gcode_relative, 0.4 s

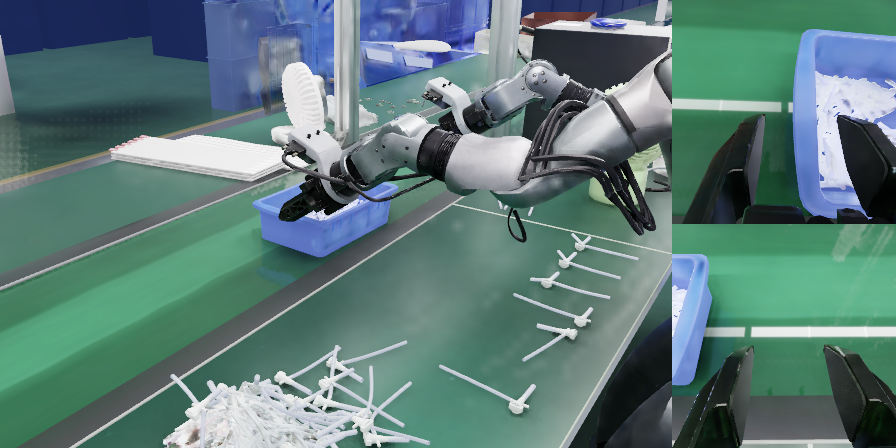R 432 -71 91, 81 4 -59, 3 -100 -3, 42. L 466 218 68, 81 -1 -59, 2 -100 5, 44. Camera -124 890 420, 56 -73 -39, -79 -61 0

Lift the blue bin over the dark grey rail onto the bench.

T1 G91 G1 X0.0 Y0.0 Z0.0 A0.0 B0.0 C0.0 S43.6
T2 G91 G1 X12.7 Y-0.7 Z-12.9 A0.4 B0.1 C0.1 S0.0
